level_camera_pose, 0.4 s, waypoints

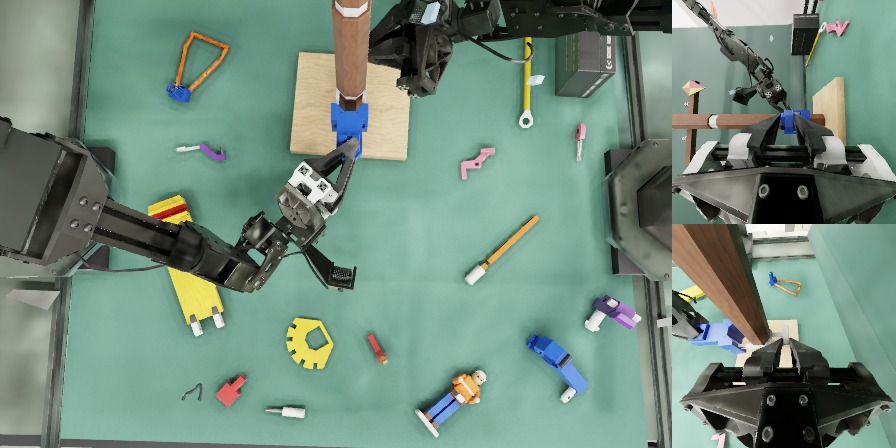R 24 694 365, -83 56 7, 9 1 100, 10. L 3 684 212, 67 0 74, -1 100 1, 20. Camera 795, -3 98 17, 100 3 0
R506673341417556507509501600010 L501671303567500574499600501020

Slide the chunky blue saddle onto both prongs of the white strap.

R506673341417555507509501600001 L500671301567500574499600501006
